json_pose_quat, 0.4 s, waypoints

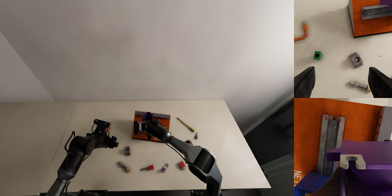R 391 10 172, 57 7 -82, 82 4 57, 4. L 250 219 274, 51 -17 -84, -31 -95 1, 70. Camera -52 34 926, 67 -2 -74, -1 -100 2
{"right": {"position": [0.391, 0.010, 0.172], "rotation": [0.190, 0.654, 0.695, 0.230], "gripper": 0.004}, "left": {"position": [0.250, 0.219, 0.274], "rotation": [0.048, 0.948, -0.148, 0.277], "gripper": 0.070}}

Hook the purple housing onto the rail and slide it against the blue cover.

{"right": {"position": [0.370, 0.002, 0.105], "rotation": [0.171, 0.737, 0.636, 0.152], "gripper": 0.000}, "left": {"position": [0.250, 0.219, 0.273], "rotation": [0.045, 0.947, -0.148, 0.281]}}
